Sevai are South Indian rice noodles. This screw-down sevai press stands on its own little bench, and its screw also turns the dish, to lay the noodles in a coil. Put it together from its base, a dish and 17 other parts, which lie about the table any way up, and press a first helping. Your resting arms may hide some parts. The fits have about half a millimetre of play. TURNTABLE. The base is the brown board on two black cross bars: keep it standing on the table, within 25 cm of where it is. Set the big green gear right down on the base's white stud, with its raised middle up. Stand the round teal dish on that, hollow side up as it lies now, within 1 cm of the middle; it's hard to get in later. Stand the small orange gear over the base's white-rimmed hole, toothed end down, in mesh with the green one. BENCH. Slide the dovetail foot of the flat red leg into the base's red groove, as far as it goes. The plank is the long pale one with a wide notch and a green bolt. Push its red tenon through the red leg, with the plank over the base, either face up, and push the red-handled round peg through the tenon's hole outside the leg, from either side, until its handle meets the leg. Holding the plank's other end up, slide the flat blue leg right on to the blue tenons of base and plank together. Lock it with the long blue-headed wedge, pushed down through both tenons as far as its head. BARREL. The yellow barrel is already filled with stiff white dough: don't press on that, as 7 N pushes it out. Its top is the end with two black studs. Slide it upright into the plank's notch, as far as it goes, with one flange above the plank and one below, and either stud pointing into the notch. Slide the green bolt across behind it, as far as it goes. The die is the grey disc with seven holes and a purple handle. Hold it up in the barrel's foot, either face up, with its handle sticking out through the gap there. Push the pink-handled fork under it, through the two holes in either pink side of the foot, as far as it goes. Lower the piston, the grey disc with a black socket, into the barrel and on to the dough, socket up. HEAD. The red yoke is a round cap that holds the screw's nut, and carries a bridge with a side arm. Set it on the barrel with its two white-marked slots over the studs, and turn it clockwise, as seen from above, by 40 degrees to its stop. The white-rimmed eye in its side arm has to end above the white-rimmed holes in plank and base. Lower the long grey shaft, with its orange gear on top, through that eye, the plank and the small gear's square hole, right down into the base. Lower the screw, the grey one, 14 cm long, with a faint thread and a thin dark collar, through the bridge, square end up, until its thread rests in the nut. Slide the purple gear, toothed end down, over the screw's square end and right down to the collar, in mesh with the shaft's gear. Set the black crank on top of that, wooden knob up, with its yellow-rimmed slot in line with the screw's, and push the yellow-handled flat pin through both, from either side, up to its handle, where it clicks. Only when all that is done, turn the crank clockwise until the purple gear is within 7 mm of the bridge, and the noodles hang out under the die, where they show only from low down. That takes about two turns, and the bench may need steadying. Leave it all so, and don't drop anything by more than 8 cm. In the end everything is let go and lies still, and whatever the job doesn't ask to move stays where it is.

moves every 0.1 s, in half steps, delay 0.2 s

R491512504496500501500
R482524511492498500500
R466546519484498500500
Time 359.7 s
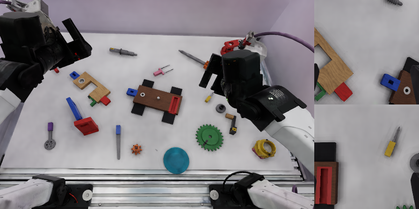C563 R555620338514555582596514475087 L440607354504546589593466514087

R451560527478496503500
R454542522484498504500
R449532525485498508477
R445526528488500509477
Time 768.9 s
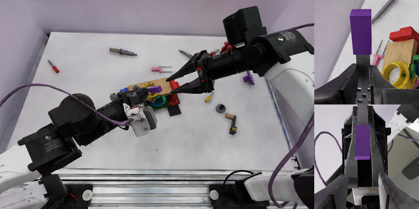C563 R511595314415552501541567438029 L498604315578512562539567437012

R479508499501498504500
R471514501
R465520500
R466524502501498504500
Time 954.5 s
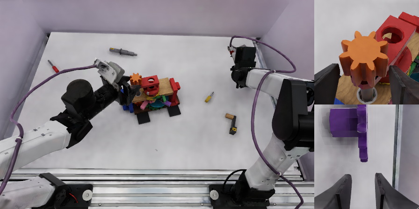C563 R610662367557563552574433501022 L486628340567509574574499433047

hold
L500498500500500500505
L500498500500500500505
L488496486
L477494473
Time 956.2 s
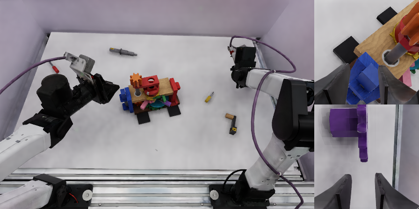C563 R610662367557563552574433501022 L467632340557524578581467451028

L479502557459478467500
L479502559461478466500
L480504563463476466500
L481504566463474466500
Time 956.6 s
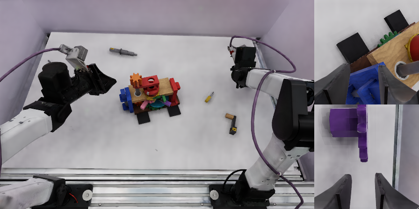C563 R610662367557563552574433501022 L463636348552534578580448469028

L482508570463474466500
L481508575465472465500
L480510577465470465500
L478512579465468465500
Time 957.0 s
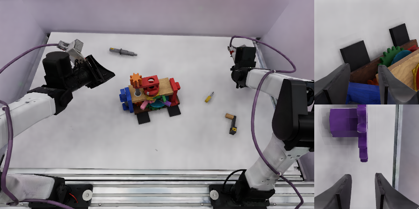C563 R610662367557563552574433501022 L460641357548542577574433491028

L479514583467468465500
L476516588467466467500
L477520590467464467500
L475522593468462469500
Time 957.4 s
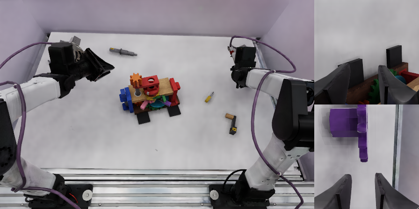C563 R610662367557563552574433501022 L457646368544549575563423514028

L479510567478470477500
L477510567478470479500
L476512572476470477500
L478504571483474482500
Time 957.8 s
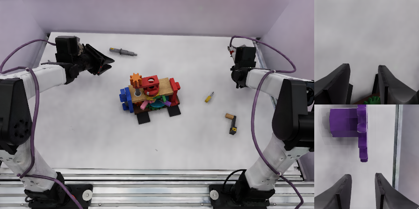C563 R610662367557563552574433501022 L455652379540556573549420534028

L477516574479472481500
L476526572476470479500
L478518571479472482500
L478520571482472484500
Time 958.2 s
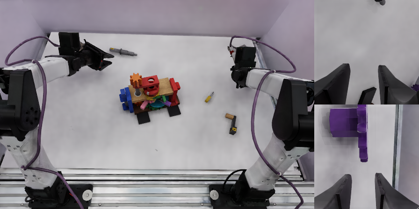C563 R610662367557563552574433501022 L454655389538559571537420547028

L479520559482474486500
L482514560485476487500
L482512554487478489500
L483508539490482492500
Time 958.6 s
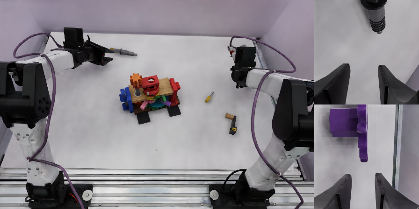C563 R610662367557563552574433501022 L453660398535563569526422558028

L485506531495486495500
L488504528497490497500
L491502529500492498500
L493502531500494500500
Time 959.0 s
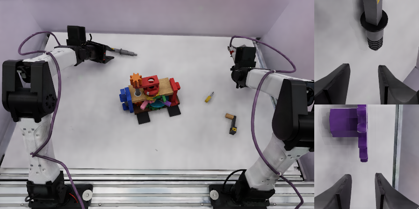C563 R610662367557563552574433501022 L452664403534565568519425563028

L494502526
L496500526
L498500525
L497496521
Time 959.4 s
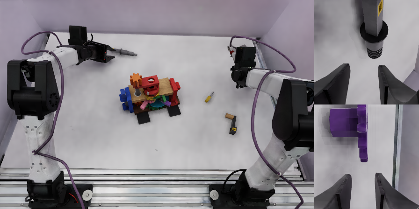C563 R610662367557563552574433501022 L452666405534566568518425564028

L496494517
L493490514
L495488514
L493488514
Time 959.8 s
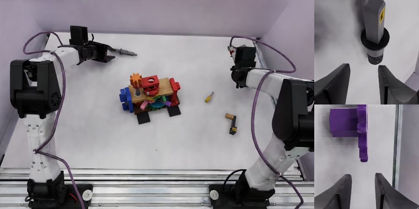C563 R610662367557563552574433501022 L452667406533566567518425564028

L495488514
L495490512
L498494507
hold
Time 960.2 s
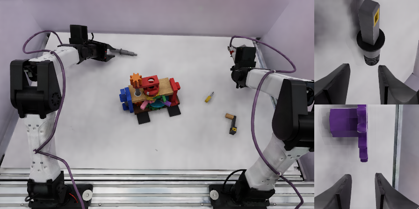C563 R610662367557563552574433501022 L452666408532565568517425564028

hold
hold
hold
hold
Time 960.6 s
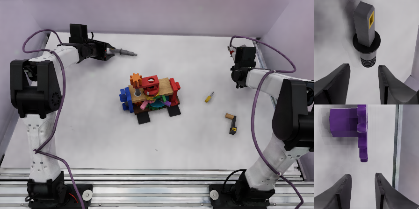C563 R610662367557563552574433501022 L451665408531565569517425564028

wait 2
L504504509
L509510518500502498500
L511518526
L512524524
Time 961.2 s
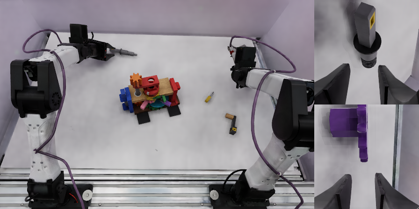C563 R610662367557563552574433501022 L451666409531565569517425564028

L512526516
L513518509
L514512507
L516508508
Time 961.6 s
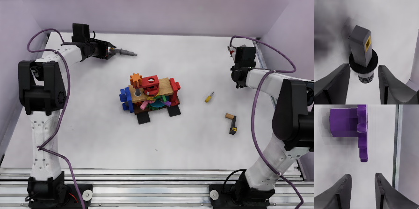C563 R610662367557563552574433501022 L452669413531565569516425564028

L517510510
L519514510
L520516505
L517512502
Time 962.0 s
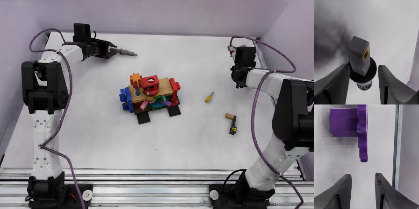C563 R610662367557563552574433501022 L452670415532565569516425564028

L514506499
L512500499
L512498499
L512498499
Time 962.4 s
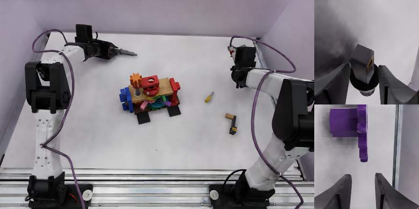C563 R610662367557563552574433501022 L453672416532566568516425564028

L512498497
L512500497
L508500498
hold
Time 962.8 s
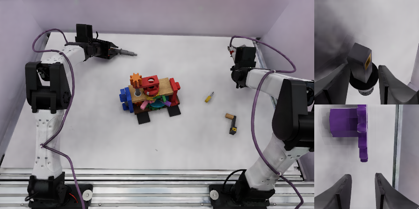C563 R610662367557563552574433501022 L454672416532565569516425564028

hold
hold
hold
hold
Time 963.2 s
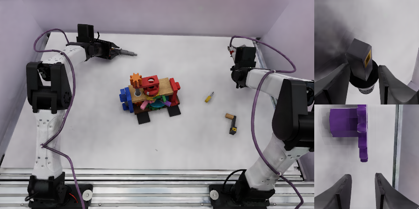C563 R610662367557563552574433501022 L455672416532566568517425564028

hold
L498500500500500498473
L498500500500500498473
L498500500500500500482
L498500500500500500484
L498500500500500500484
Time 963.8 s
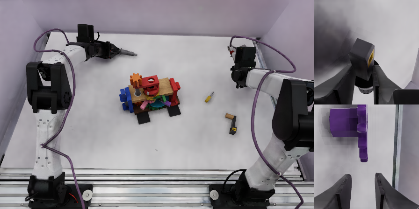C563 R610662367557563552574433501022 L455672416532566568516425564017

L498500500500500500484
L498488500
L498476500
L500458500
L500442500
L502432500
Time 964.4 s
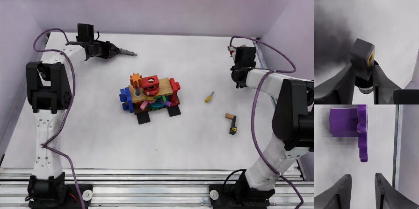C563 R610662367557563552574433501022 L455672416532566567516426565017

L500424500
L500430500
L500438500
L500444500506500499490
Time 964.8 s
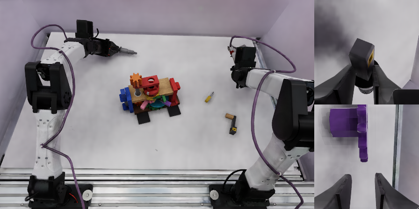C563 R610662367557563552574433501022 L455669416532568566516427567017

L500444502508500498490
L501442504510500498490
L501440506510502500490
L501442506510502500490
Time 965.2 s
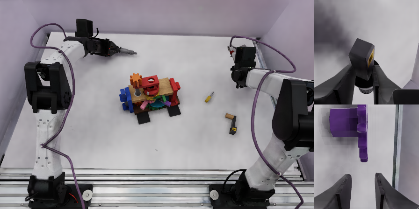C563 R610662367557563552574433501022 L455669415532569565517429568017

L501444506510502500490
L501456506508500498490
L503478503
hold
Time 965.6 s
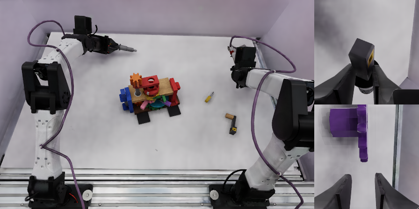C563 R610662367557563552574433501022 L455663415532567567516427566017

L501518498
L501520498
L501520498
L501520498
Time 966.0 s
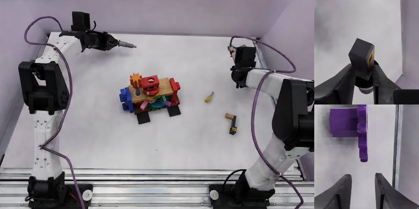C563 R610662367557563552574433501022 L455659416533565568516425564017

L500518498
L500518498
L500518498
L500518498
L500518498
L508506492501510506490
L519494485507518511490
L533474475512528516490
L541452467517536520490
L557428455524542523490
L568398448530548523490
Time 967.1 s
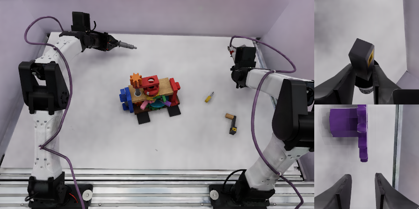C563 R610662367557563552574433501022 L456659415535565567521424562017

L571374443537550524490
L569360446541550523490
L562370443541548525490
L557388441539548525490
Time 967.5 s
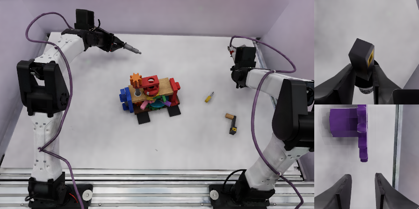C563 R610662367557563552574433501022 L464652409542563565539422550017

L554406435537548526490
L553414431537548526490
L553416429539546525490
L550410428541546525490
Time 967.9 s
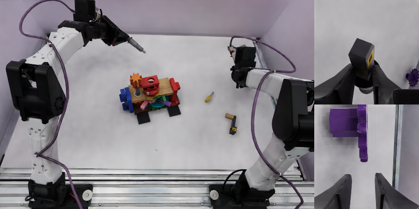C563 R610662367557563552574433501022 L472638403550556566554420527017

L548408428545546522490
L547406431547546521490
L544410429547544521490
L545414431548544521490
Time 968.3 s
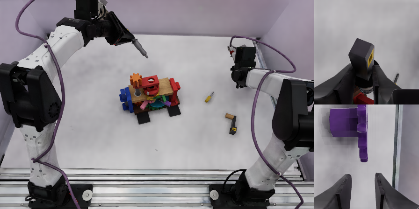C563 R610662367557563552574433501022 L479629394558553562565424504017

L542418428550544521490
L542420428552544520490
L538422429554542520490
L536424429556542517490
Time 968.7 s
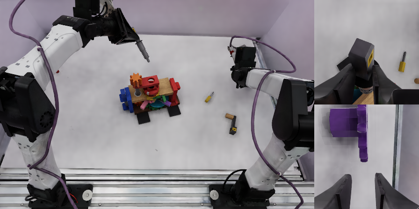C563 R610662367557563552574433501022 L485621384565548558569431479017

L534426428556542517490
L534430428555540515490
L532434428555540515490
L530438429555538513490
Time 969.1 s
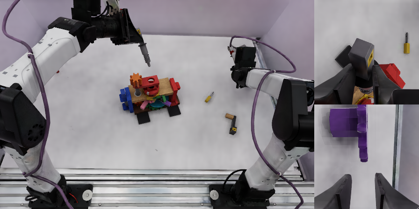C563 R610662367557563552574433501022 L490614375572543554568443454017

L526442432555536513490
L525446434554536511490
L523450435554534511490
L523452433556534511490
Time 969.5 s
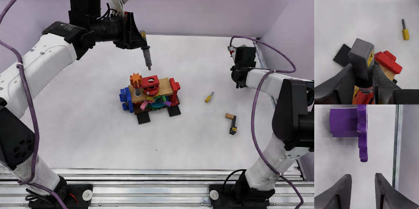C563 R610662367557563552574433501022 L494608365578537549562458434017

L522454429556534511490
L521454427558536510490
L520454431557532506490
L518458438552528504490
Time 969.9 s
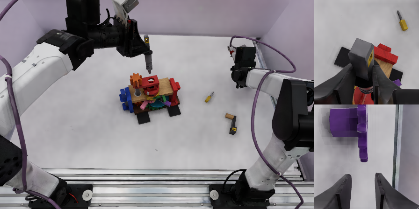C563 R610662367557563552574433501022 L497604356584533544553475419017

L513466453544520502490
L511482469531514501490
L506496482521510501490
L505506486515508501490
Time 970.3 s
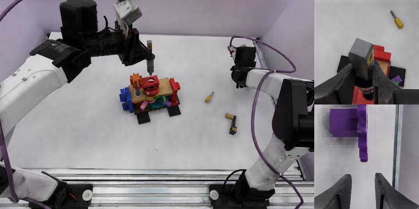C563 R610662367557563552574433501022 L499600348588527539543492410017

L503510487511506501490
L503508487511506501490
L502506485511504501490
L504504484510504500490
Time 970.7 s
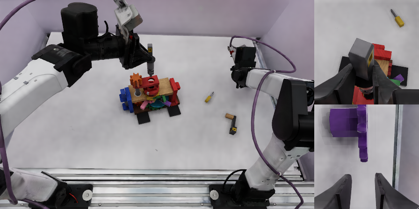C563 R610662367557563552574433501022 L499603347588527538541494409017

L504500484510504500490
L503492487510504500490
L503484489512504499490
L503482489512504499490
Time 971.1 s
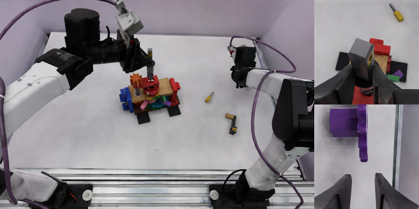C563 R610662367557563552574433501022 L499606346588528538541494409017

L503482489512504499490
L503482489512504499490
L502484491510504500490
L501490494506502499490
hold
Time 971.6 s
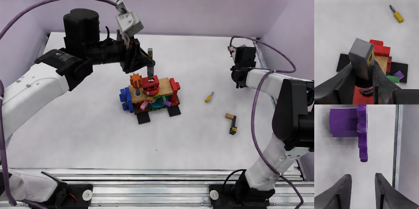C563 R610662367557563552574433501022 L499605345589527538540496408017

L500506500
L500506502
L500504502
L500504502
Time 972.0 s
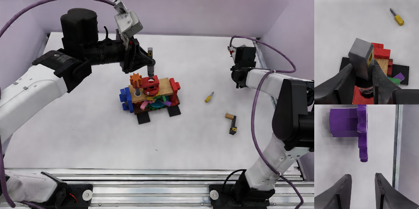C563 R610662367557563552574433501022 L499604345589525538539498408017

L500504502
L500504502
L500504502
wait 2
L504506501500500502490
L506506501
L506512501
L505516503
L501520504
L501524506
L501524506
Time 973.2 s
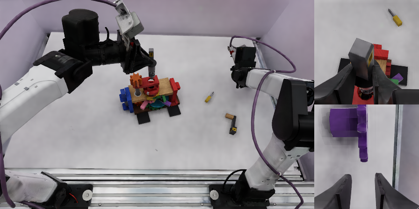C563 R610662367557563552574433501022 L500604344590525537538499408017

L501522506
L501522506502500501490
L502520508504498501490
L502526508
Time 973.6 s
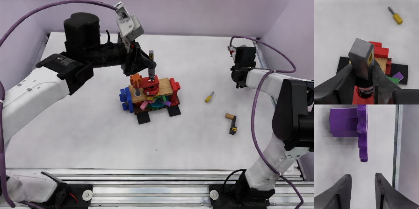C563 R610662367557563552574433501022 L500606344590525537538498408017

L502528508
L502526508
L502522508
L502522508
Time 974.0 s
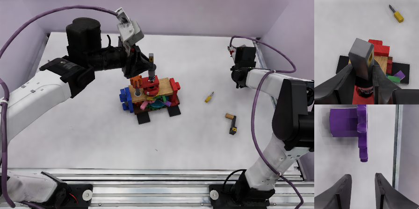C563 R610662367557563552574433501022 L500609344590525537538499408017

L501526506499498504490
L499530504
L499532504
L499532504
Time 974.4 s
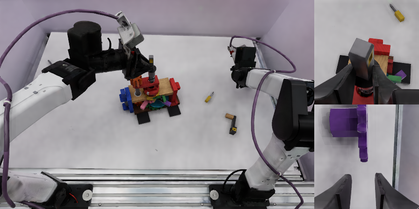C563 R610662367557563552574433501022 L500611344590524537538499408017

L499526506
L499524504
L499526504495498505490
L499524504495498505490
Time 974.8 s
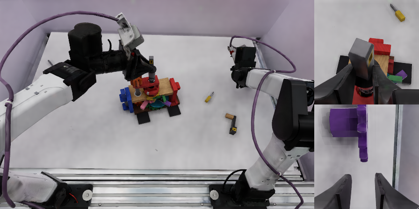C563 R610662367557563552574433501022 L500611344590524537538500408017

L499524504495498505490
L499524504495498505490
L499524504495498505490
L499524504495498503490
L499524502495498503490
L499522502495498503490
L498522500493498504490
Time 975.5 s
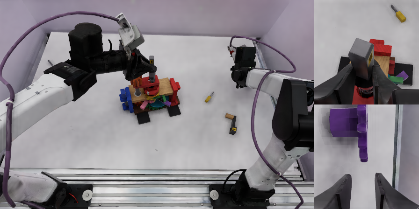C563 R610662367557563552574433501022 L501611344590523537538501407017

L498522499493498504490
L496522499493498504490
L496522499493498504490
L496520499493498504490
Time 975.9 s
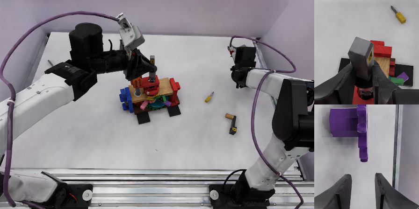C563 R610662367557563552574433501022 L501611344590523537538501407017

L496520499493498504490
L496520499493498504490
L496520499493498504490
L496520499493498504490
L496520499493498504490
L498500499497500503490
L498480500498500500490
L500464500
L500448500500500500490
L498440499499500504490
L493432496499502506490
L495414497503506505490
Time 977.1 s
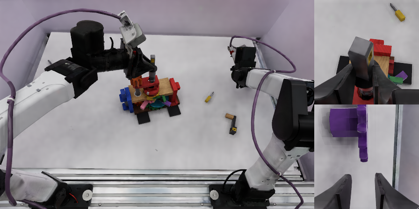C563 R610662367557563552574433501022 L501612345589527537538499408017

L494398493507508504490
L496402493510508500490
L498412492513506495490
L499422494516504490490
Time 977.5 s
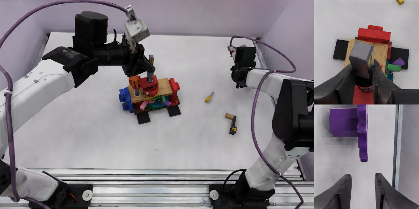C563 R610662367557563552574433501022 L500612345586538534538495408016

L501422498518504487490
L502420500517504485490
L502420500517504485490
L502422500517504485490
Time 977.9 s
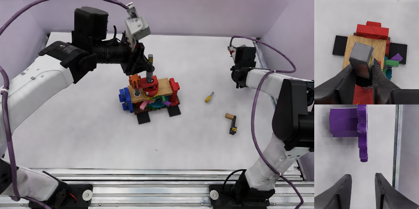C563 R610662367557563552574433501022 L499611345586540533538495408016

L505430497516504488490
L504444493514504488490
L502456493510502491490
L501470496509502494490
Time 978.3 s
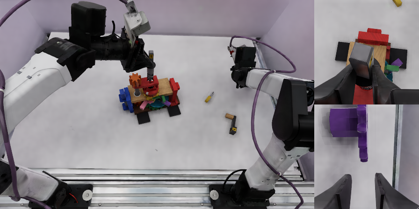C563 R610662367557563552574433501022 L500606345587537533537497407016

L502484501
L503498505
L501504506
L501508506
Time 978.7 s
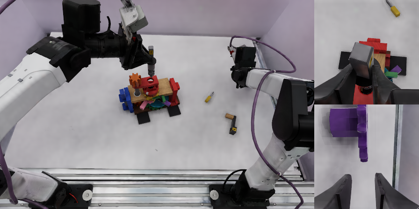C563 R610662367557563552574433501022 L500601344589533533535500406016

L501508504
L501508504
L501508504
L501508504
L499508504
L499508504
L499510504
L500510502
L500508502
L499506502
